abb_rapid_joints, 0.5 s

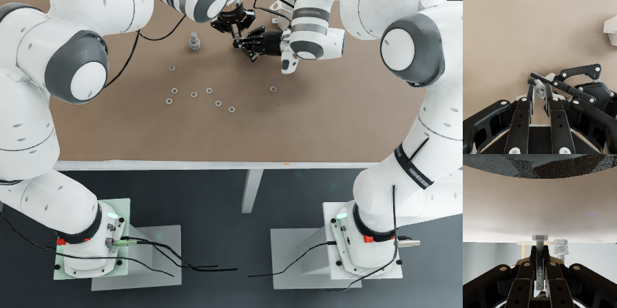R joints -1 25 25 -123 112 141 28, 557 -33 25, 33 85 -42, -93 36 -1, 10. L joints -30 22 -12 -103 3 138 -44, 552 -28 81, 14 -18 -97, 6 -98 19, 18. Camera -219 6 985, 37 -2 -93, 0 -100 2
T_ROB_R: MoveAbsJ [-0.7,24.9,24.9,-123.4,112.4,141.4,28.0], vmax, fine, tool0;
T_ROB_R: g_MoveTo 9.7;
T_ROB_L: MoveAbsJ [-30.1,22.2,-12.2,-102.8,2.9,137.8,-43.8], vmax, fine, tool0;
T_ROB_L: g_MoveTo 18.0;

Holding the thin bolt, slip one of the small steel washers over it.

T_ROB_R: MoveAbsJ [-0.5,25.4,24.8,-123.4,112.0,141.8,28.1], vmax, fine, tool0;
T_ROB_R: g_MoveTo 0.0;
T_ROB_L: MoveAbsJ [-30.7,24.3,-11.9,-101.4,3.9,138.6,-44.3], vmax, fine, tool0;
T_ROB_L: g_MoveTo 0.1;
